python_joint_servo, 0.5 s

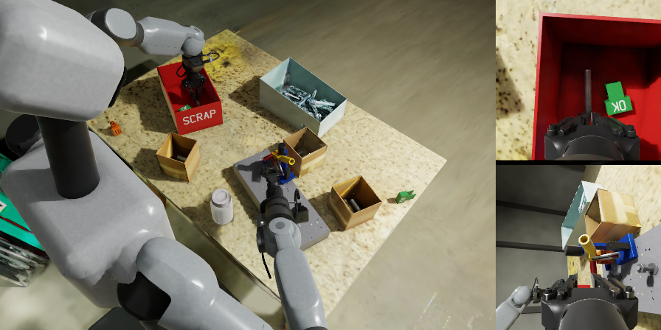R joints -23 20 -41 121 144 7 -1, 484 -42 160, 65 71 -26, -8 -28 -96, 27. L joints 136 57 -50 -50 -38 -21 53, 589 465 33, 1 3 -100, -95 30 0, 12. Camera -48 -480 1045, 43 44 -79, 71 -70 0
right.servo_j([-0.393, 0.346, -0.720, 2.104, 2.514, 0.126, -0.015])
right.gripper.move(0.027)
left.servo_j([2.375, 1.001, -0.864, -0.867, -0.669, -0.361, 0.918])
left.gripper.move(0.012)

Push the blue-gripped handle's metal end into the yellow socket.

right.gripper.move(0.028)
left.servo_j([2.140, 0.814, -0.871, -0.972, -0.937, -0.454, 1.015])
left.gripper.move(0.000)
